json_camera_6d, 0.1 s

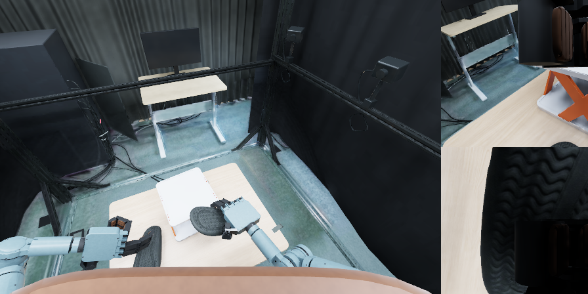R 12 310 762, -20 80 57, 14 60 -79, 96, tips -68 -56 117, -106 -174 113, -76 -175 113, -14 -82 62, 5 -92 53. L -379 321 718, -35 -22 91, 93 -15 33, 147, tips -81 47 121, -118 210 87, -92 222 82, -12 82 61, 8 92 53. Base. Camera 978, -1 -73 -68
{"right": {"position": [0.012, 0.310, 0.762], "rotation": [0.969, 0.075, 0.234, 0.144, 0.599, -0.788], "gripper": 0.096, "thumb": [-0.068, -0.056, 0.117], "index": [-0.106, -0.174, 0.113], "middle": [-0.076, -0.175, 0.113], "ring": [-0.014, -0.082, 0.062], "little": [0.005, -0.092, 0.053]}, "left": {"position": [-0.379, 0.321, 0.718], "rotation": [-0.060, -0.964, -0.258, 0.934, -0.146, 0.327], "gripper": 0.147, "thumb": [-0.081, 0.047, 0.121], "index": [-0.118, 0.210, 0.087], "middle": [-0.092, 0.222, 0.082], "ring": [-0.012, 0.082, 0.061], "little": [0.008, 0.092, 0.053]}, "base": [0.000, 0.000, 0.000]}

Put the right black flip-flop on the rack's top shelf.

{"right": {"position": [-0.014, 0.229, 0.726], "rotation": [0.892, 0.275, 0.359, 0.123, 0.617, -0.777], "gripper": 0.044, "thumb": [-0.069, -0.056, 0.117], "index": [-0.106, -0.174, 0.113], "middle": [-0.076, -0.175, 0.113], "ring": [-0.014, -0.082, 0.062], "little": [0.005, -0.092, 0.053]}, "left": {"position": [-0.379, 0.321, 0.718], "rotation": [-0.060, -0.964, -0.259, 0.934, -0.146, 0.327], "gripper": 0.147, "thumb": [-0.081, 0.047, 0.121], "index": [-0.118, 0.210, 0.087], "middle": [-0.092, 0.222, 0.082], "ring": [-0.012, 0.082, 0.061], "little": [0.008, 0.092, 0.053]}, "base": [0.000, 0.000, 0.000]}
